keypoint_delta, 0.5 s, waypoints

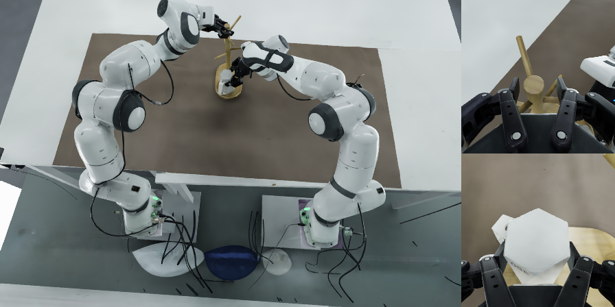R -5 1106 810, -67 75 1, 2 0 100, 68. L -1 911 927, 67 65 37, 48 1 -88, 53. Camera 1186, 1 94 35, 100 -1 0

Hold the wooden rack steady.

R531475494458448529467471446 L495503507497500504502500497
